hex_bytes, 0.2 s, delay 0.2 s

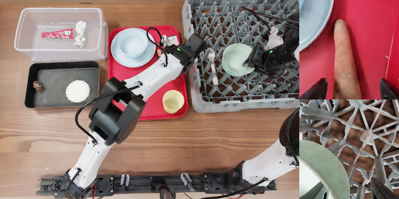R 360 670 335, -17 96 21, 91 24 -33, 44. L 76 736 384, -12 86 49, 97 -2 26, 57. Camera 783, 0 95 30, 100 0 0

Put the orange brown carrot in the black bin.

83D7BA6E67FE7E48078A77FA8058067E980680670D
